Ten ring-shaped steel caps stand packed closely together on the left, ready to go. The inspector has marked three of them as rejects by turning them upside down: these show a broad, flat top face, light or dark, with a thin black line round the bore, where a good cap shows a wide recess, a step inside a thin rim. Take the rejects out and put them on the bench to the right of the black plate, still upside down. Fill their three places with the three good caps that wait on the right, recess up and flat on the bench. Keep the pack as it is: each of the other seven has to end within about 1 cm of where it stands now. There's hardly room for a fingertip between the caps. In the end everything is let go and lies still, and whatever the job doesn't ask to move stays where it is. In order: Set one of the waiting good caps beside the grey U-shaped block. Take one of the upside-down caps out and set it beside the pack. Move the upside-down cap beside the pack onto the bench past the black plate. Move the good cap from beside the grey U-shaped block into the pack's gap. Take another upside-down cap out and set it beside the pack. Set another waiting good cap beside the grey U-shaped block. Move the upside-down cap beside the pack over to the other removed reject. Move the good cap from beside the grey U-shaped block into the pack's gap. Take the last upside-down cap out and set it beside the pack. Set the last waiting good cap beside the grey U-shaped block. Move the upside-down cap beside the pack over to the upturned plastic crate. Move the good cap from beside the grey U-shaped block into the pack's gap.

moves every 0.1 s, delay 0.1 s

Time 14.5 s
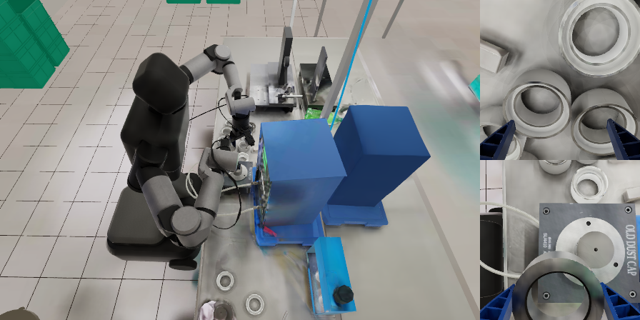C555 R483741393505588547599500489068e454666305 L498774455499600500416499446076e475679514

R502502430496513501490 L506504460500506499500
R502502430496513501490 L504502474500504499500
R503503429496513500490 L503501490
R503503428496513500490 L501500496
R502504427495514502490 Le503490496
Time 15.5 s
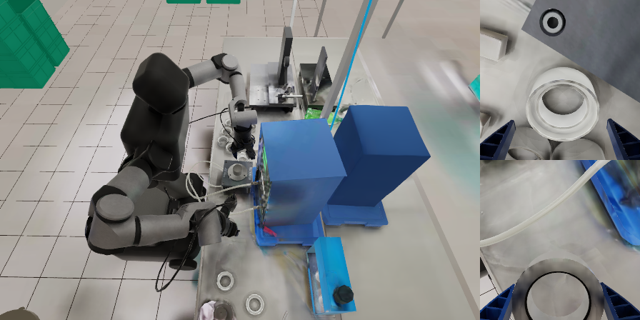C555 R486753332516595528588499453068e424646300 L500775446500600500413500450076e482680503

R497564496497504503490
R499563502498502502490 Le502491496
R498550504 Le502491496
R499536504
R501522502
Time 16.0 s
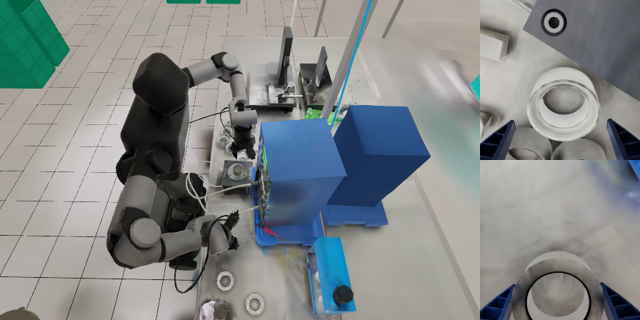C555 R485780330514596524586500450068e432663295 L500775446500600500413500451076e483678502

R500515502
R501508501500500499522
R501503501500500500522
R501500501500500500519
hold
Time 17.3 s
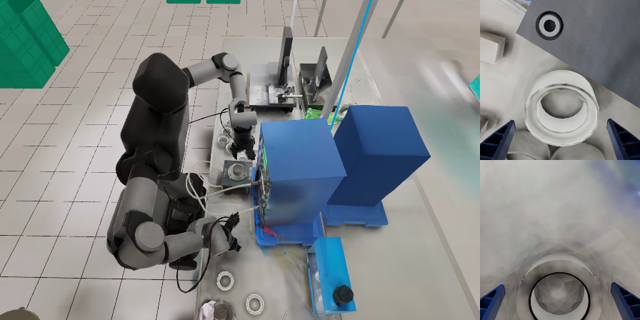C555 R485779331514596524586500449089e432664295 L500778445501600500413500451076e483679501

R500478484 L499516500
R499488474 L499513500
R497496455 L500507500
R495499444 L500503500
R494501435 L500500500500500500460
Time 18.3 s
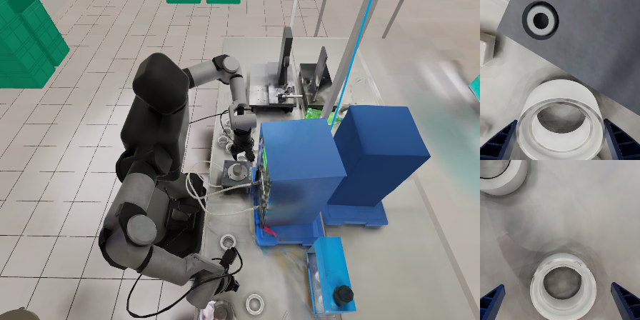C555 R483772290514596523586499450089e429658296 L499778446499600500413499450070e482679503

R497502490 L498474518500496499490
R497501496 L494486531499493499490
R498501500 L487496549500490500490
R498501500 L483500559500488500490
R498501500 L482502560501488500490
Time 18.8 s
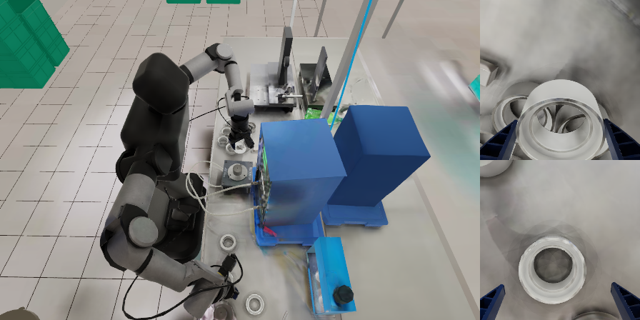C555 R483772288514596523586499449089e429659295 L494771464500600500421500439070e473673516

R498501500 L484501555500488500490
L489501538500492500490e469497526
L493501525500495500490e479500516
L497499508
L500499503
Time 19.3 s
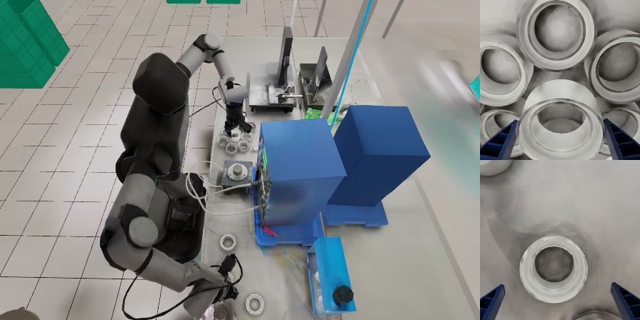C555 R482772288514596523586500449089e429659295 L488771482499600500429500429070e459670529

L501499499
hold
L501499499
L501499499
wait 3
L500505499
L499511499
L499516500
L498518501
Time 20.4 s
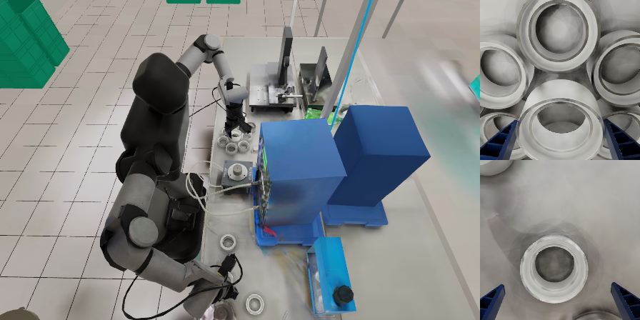C555 R482772288514596524586500449089e429659295 L489774481500600499429500430070e459672529

L499518501
L499517500
L499514501
L499511501
L499507501501500500514
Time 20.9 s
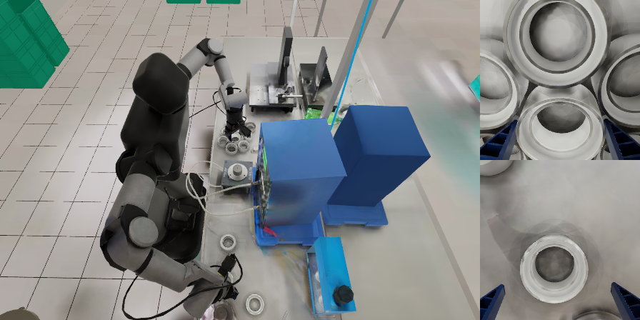C555 R482772288514596524586500449089e429659295 L489782481500600499429500430070e461675528

L499504500501500500507
L499502500500500500505
hold
L498501501
L498501501
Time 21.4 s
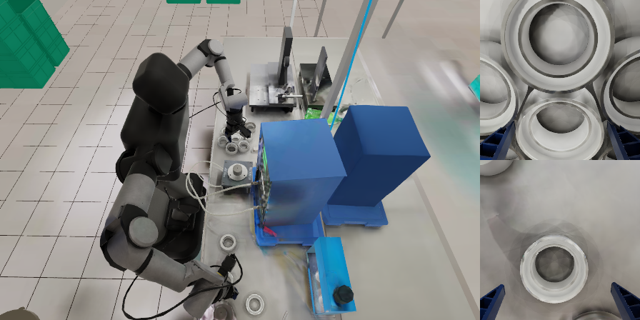C555 R482772288514596524586500449089e429659295 L489782481501600500429500430076e461676528

hold
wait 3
L501496500
L502491500
L503482500
L503476501
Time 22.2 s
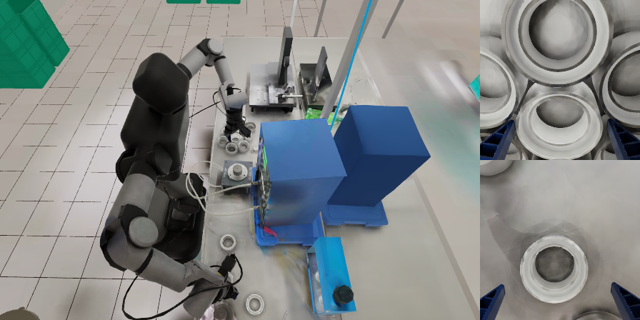C555 R482772288514596524586500449089e429659295 L488779482500600500429500430076e461674528

L511481508
L519489515
L532496528
L540499536
L542501539
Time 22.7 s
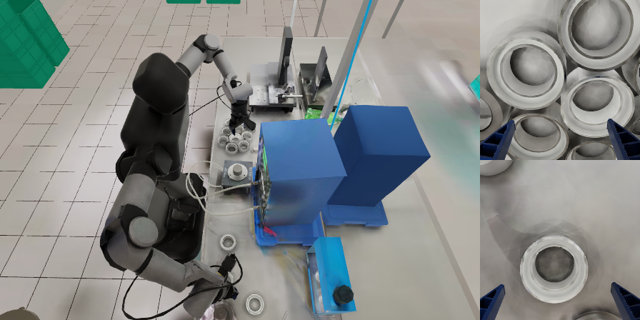C555 R482772288514596524586500449089e429659295 L499774492500600500428500431076e459671530

L538501535
L527501524
L518500514e503509499
L508500505e501507500
L503500500
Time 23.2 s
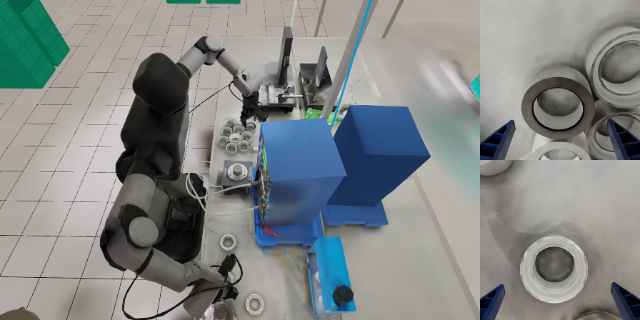C555 R482772288514596524586500449089e429659295 L511775504500600500429500430076e460674529

hold
hold
L500506498
L500511498
L500515499
L500516500
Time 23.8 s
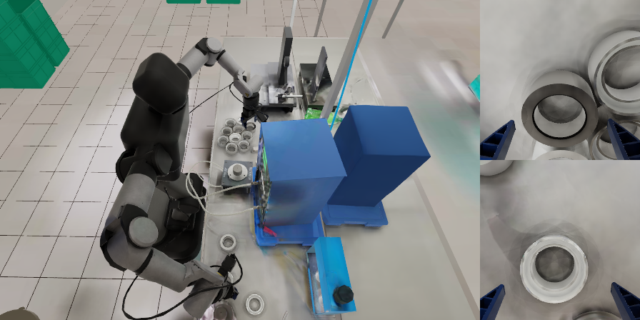C555 R482772288514596524586500449089e429659295 L511778503501600500429500430076e460675529

L500513500
L500510501
L500506501
L500503500
L501500500500500500460
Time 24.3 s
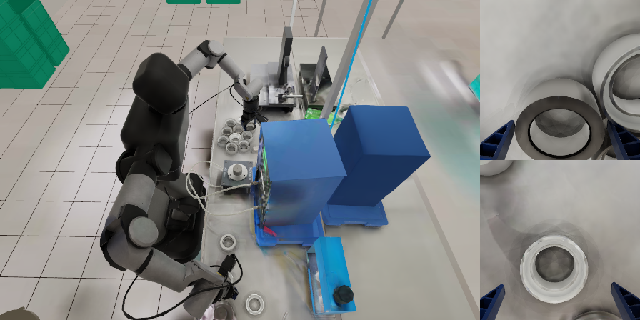C555 R482772288514596524586500449089e429659295 L511783504500600500429500430076e461677528

L501499500500500500460
L501493500500500500460
L501488500500500500460
L503481500500500499460
L504477499
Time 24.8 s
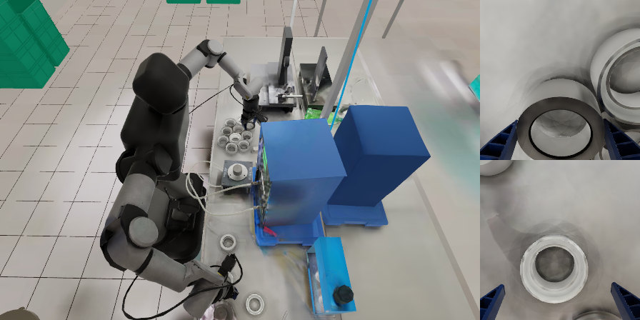C555 R482772288514596524586500449089e429660295 L510779504499600500429500430067e460676529

R500507502 L503473497
R500513505 L501470496
R501521507 L494475486500501499490
R502525508 L488483477500502499490
R502521507 L477492461499504500490
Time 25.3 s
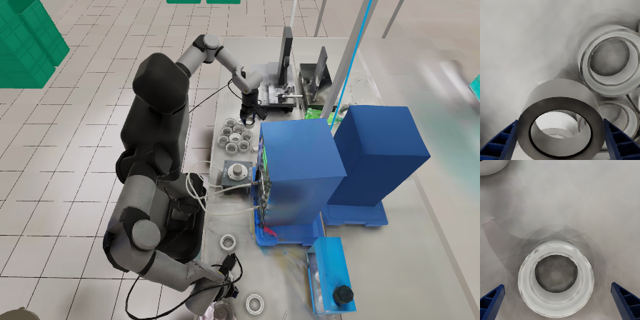C555 R483780290514596524586500449089e430663295 L507769499499600500428500430067e459671530

R502516504 L471496454499505499490
R502508501500500500490 L465498447499506500490e507508496
R501503501500500500490 L464499447500506500490e513512492
R501499499500500499460 L464500445499506499490
R501499500500500499460 L464500446499507500490
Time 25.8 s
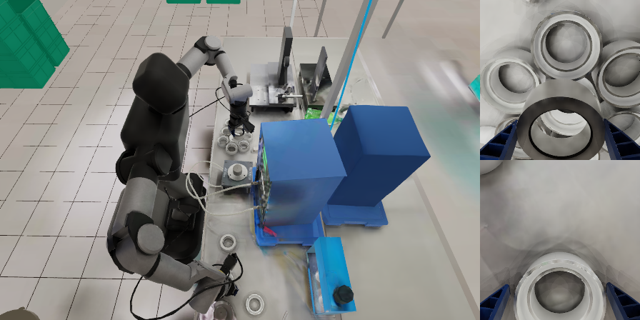C555 R483784292514596524586500449069e431666294 L490768474500600500424500435067e464674526

R500491499500500500460 L464499446500507500490
R500483499500500500460 L464500446500506500490
R503464500500499499460 L468501452499506500490
R505449503 L473502460499506499490
R508446517502493497490 L483513475500504499490e519506470
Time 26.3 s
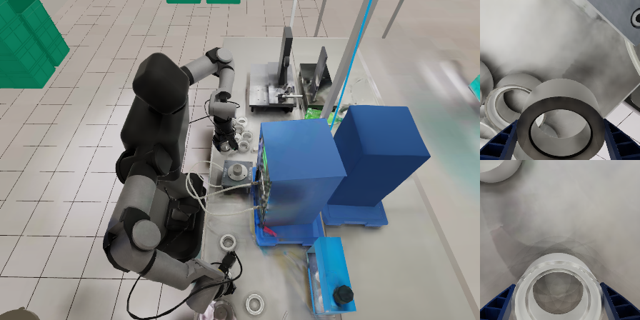C555 R482772292513596525587501450069e429660295 L473769450500600500419500441067e476681513

R510451531505487496490 L490524485e513507478
R511462549509481495490 L498527497
R514468558511477495490 L499525499
R514472565512475496490 L499519500
R516472565512475496490 L499514499
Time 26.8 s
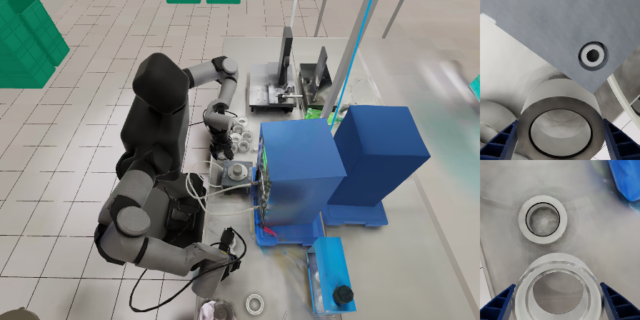C555 R486754316506590543598502482069e429652297 L471781446500600500418500443067e480686506

R514474566512478497490 L500507499500500500514
R513476567511481497490 L500502500500500500509e503495497
R510480569508486498490 L500500499500500500507e503493497
R509482570507490499490 L501500500
R506486572505495499490e514526499 L500492500
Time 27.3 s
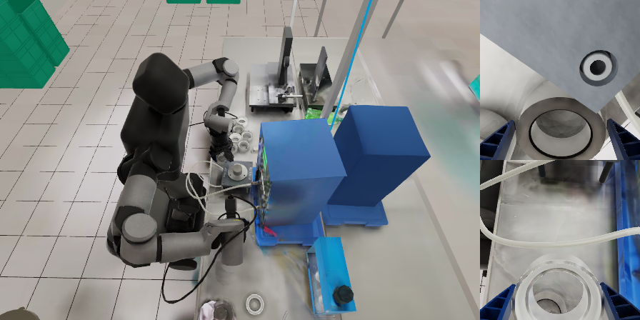C555 R490745349493582557599501510069e435661296 L471782446500600500418500443076e481686505

R504489572503499498490e515527500 L500484500
R501491573503502498490 L504477505
R500492572502502499490 L507476512
R501492573501502499490 L514483531500497499500
R500491574502502498490 L519491546500495499500
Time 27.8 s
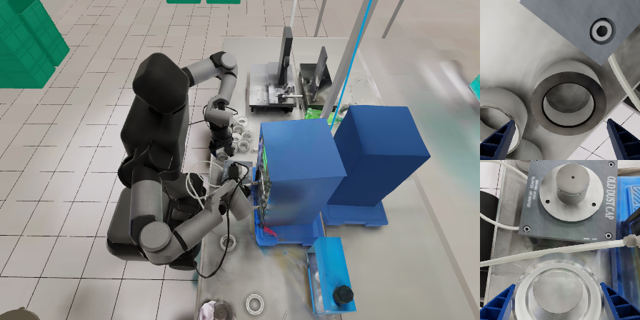C555 R491742383496582557600502504069e448674300 L473773452500600500418500443076e476679512

R501492574501501498490 L522494560500493500500
R502494573499501499490e556531539 L522495565500493501500
R506495574496500499490e562527555 L525495567500492500500
R508496574494499499490 L524495566500492500500
R513498572491498498490 L523495563500492500500
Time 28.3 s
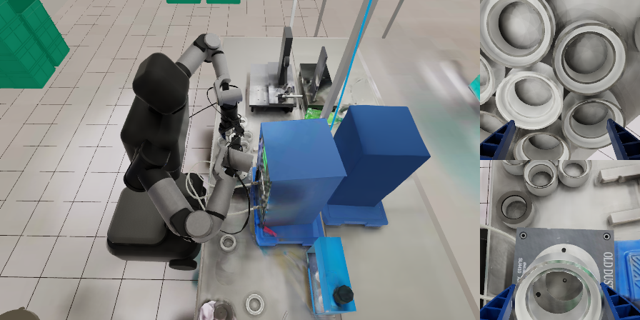C555 R493742418500586552600501498069e472685321 L484770483500600499424499435076e457668530

R515501570489498499490 L522495559501492499500
R515514561489499499490 L515496541501494499500
R513526552489499499490 L509498526500496500500
R508546532490499500490e508499555 L504500511
R504557520492499500490e502506540 L502500504
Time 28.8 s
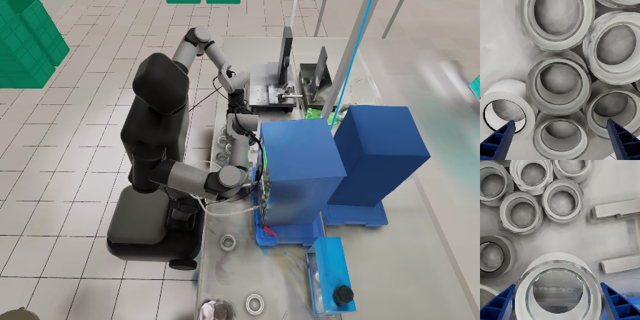C555 R499753446500594535600500500069e487687356 L491769502500600500429500430076e447664535

R503565505492500500490
R499563503495500500490
R498550500
R498537500
R499522502
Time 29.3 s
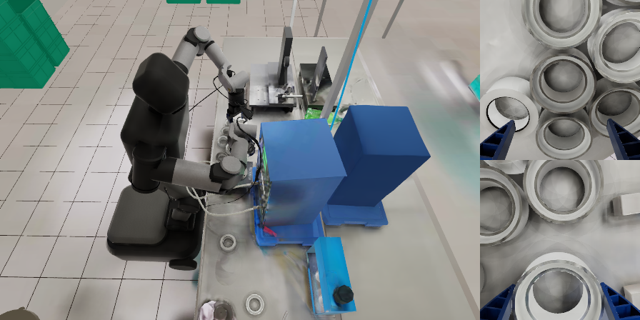C555 R501780446501596527600499499069e486695367 L491769502500600500429500429076e447664535

R498515501
R500506502501500501521
R500502502501500501521
R500500502501500500518
hold
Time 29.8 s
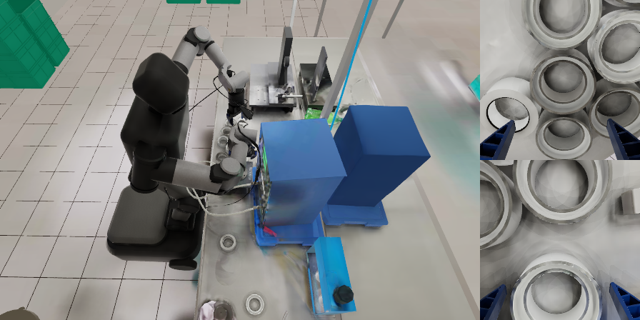C555 R500784446500596527600500499089e485697367 L491769502500600500429500429076e447664535

hold
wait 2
R500494500
R500488500
R500477500
R499470500
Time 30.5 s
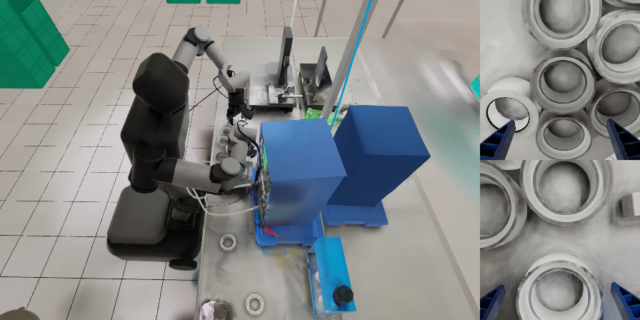C555 R500780446500596528600500499089e485696366 L491769502500600500429500429076e447664535

R489476500
R479486499
R462494496
R452497494
R448500494
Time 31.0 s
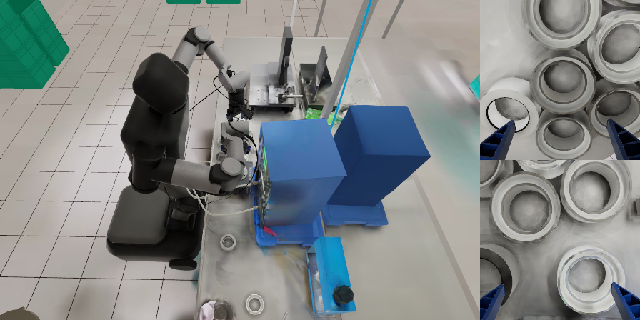C555 R486773445501596528600500498089e486693363 L491769502500600500429500429076e447664535

R453500494
R467500496
R479500497e502492503
R491500499e503491503
R498500499
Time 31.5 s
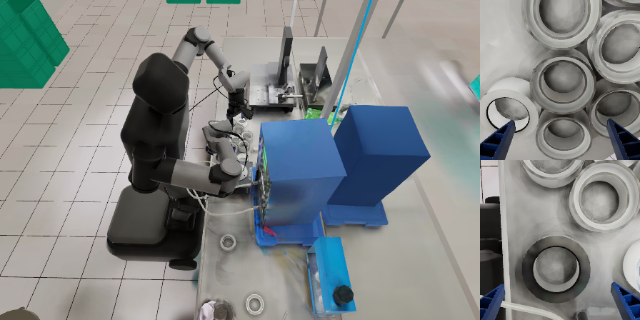C555 R471773444500596528600500499089e486693363 L491769502500600500429500429076e447664535

hold
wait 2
R501506502
R501513505
R500521507
R499525508
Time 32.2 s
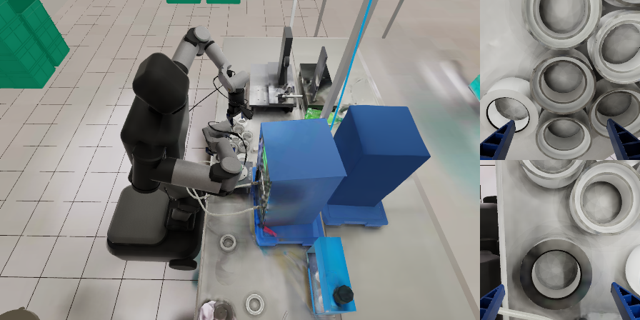C555 R472778446501596528600500499089e486695365 L491769502500600500429500429076e447664535

R499522506
R499517505
R499509503500500500490
R499504501500499500490
R499501500500499500460
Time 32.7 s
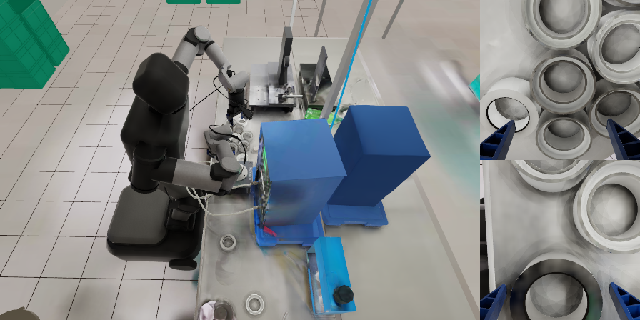C555 R472784447500596528600500499080e485698367 L491769502500600500429500429076e447664535

R499500500500500500460
R500492500500500500460
R500484500501500500460
R501463502503500500460
R501448502504500500490
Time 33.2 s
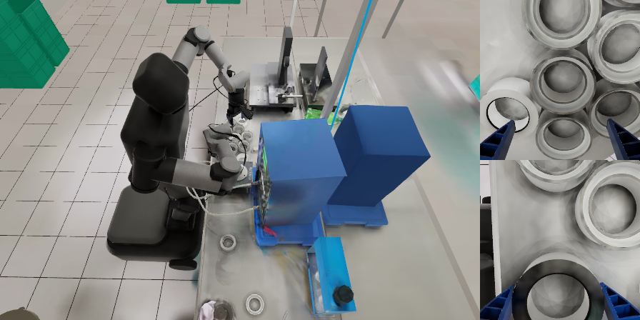C555 R471778446499596528600501499068e486694365 L491769502500600500429500429076e447664535

R503435503505500499490
R504431501506500499490
R508437489507499498490 L501501493500501500500
R511445476507500498490e500465456 L502502485500502500500
R516463457508500499490e490475433 L505503467500505500500
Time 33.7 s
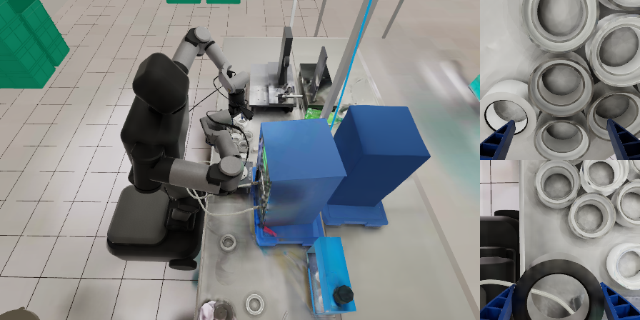C555 R472749441499593536600501499068e486681351 L491770499500600500429500430076e451666533

R520474446509500498490 L508504452500507500500
R519488435507503499490 L510505439500510499500
R516492435507504500490 L510506436500510499500
R514497433504506500490 L510506433499510500500
R513498432503508500490e438490440 L512506434500510500500e540526460
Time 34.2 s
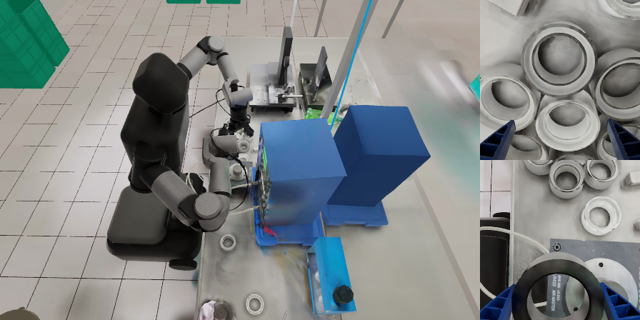C555 R481741411501588548600500497068e469672317 L495773470499600500420499440076e468673521

R509499432501510500490e434484451 L511505439500509499500e534525458
R507501431499513500490 L508506442499508500500
R505502432498513500490 L507504461500505500500
R504503430498513500490 L506502474500503499500
R504503429498514500490 L503501490
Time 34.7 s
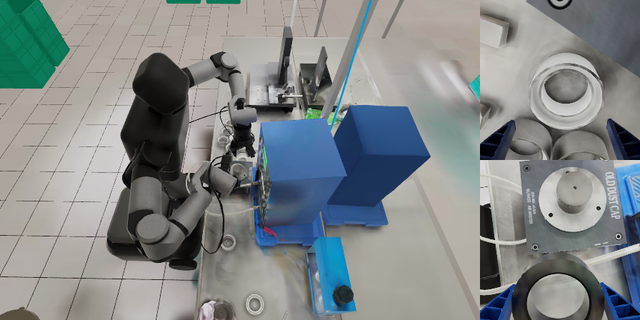C555 R484742375511588547597500478068e438658299 L499775446500600500413500450076e481680505

R505504428497514500490 L501500496
R505508428496513501490
R506511429496513502490 Le502492497
R508519432495512502490 Le502491497
R510525434494510502490e504499501 L502499501
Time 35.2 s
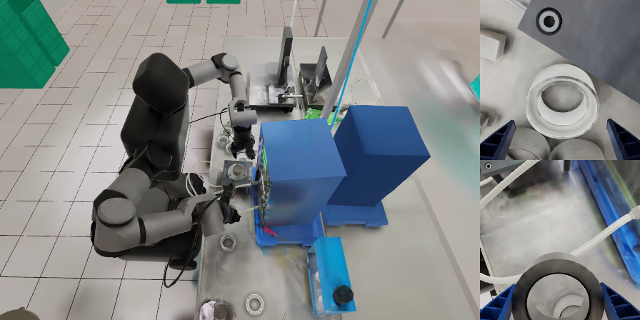C555 R487747343517590539592500460068e424646299 L500775446501600500413500451076e482680503

R510532439494507503490e512511496
R511537443494506504490
R511540448494505504490
R512540449494505503490
R509541464495503502490
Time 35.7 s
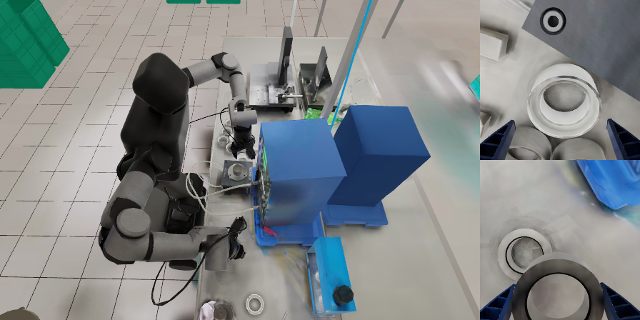C555 R492765315515595527587500451068e430656297 L500775446500600500413500450076e483679502

R507542476497502502490
R503537492 Le501493498
R501531497 Le501493498
R501521501
R501515500
